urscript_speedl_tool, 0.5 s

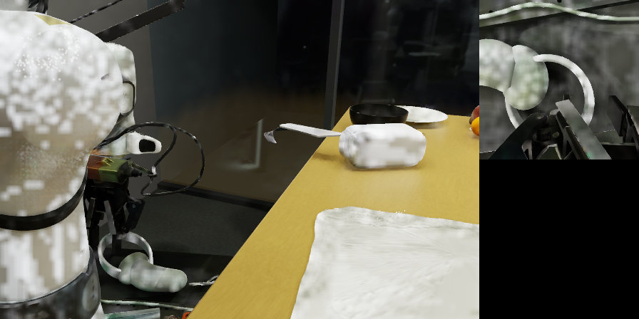R -243 394 610, -9 98 -17, -97 -4 24, 42. Camera 344, 0 35 94, 100 0 0

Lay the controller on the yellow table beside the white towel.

speedl(in_tool([0.001, 0.001, -0.001, 0.00, 0.00, 0.00]), a=5)
rq_move(135)
